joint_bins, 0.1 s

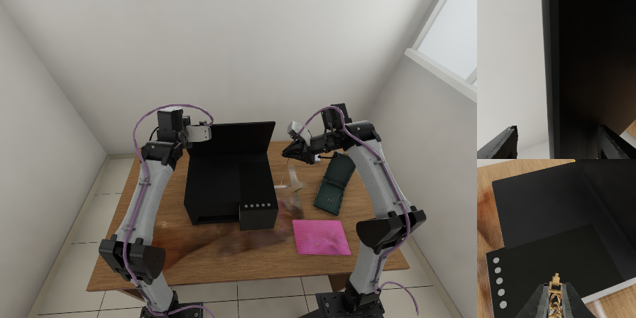R joints 11 111 133 -77 -46 -45, 397 -111 381, 26 78 -57, 95 -32 -1, 8. L joints -11 102 118 -39 -11 85, 511 239 427, 92 0 -39, -39 0 -92, 49. Camera -80 76 898, 67 -3 -74, -6 -100 -1

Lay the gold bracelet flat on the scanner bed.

128 128 128 128 128 128 0 128 128 128 128 128 128 136
